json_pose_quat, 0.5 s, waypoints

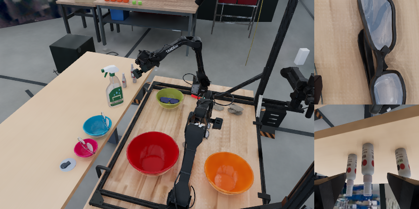R 466 -401 135, 67 -24 -71, 33 94 -1, 73. L -54 -73 57, -11 -35 -93, -99 15 6, 79. Camera -33 887 981, 21 -74 -64, -96 -27 0
{"right": {"position": [0.466, -0.401, 0.135], "rotation": [0.377, 0.153, 0.911, -0.069], "gripper": 0.073}, "left": {"position": [-0.054, -0.073, 0.057], "rotation": [0.158, 0.646, -0.740, 0.098], "gripper": 0.079}}

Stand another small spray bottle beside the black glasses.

{"right": {"gripper": 0.074}, "left": {"position": [-0.028, -0.034, 0.060], "rotation": [0.283, 0.487, -0.826, 0.037], "gripper": 0.080}}
